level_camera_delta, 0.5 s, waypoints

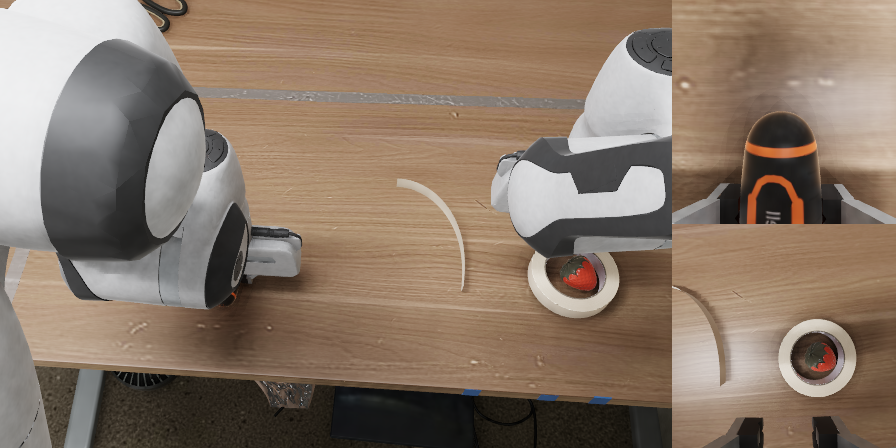R 273 698 404, 1 100 0, 99 -1 -14, 27. L -147 848 414, -1 100 0, -100 -1 6, 38. Camera 869, 0 86 50, 100 0 0

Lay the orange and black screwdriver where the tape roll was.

R500500500500500500499 L501502500500499498462
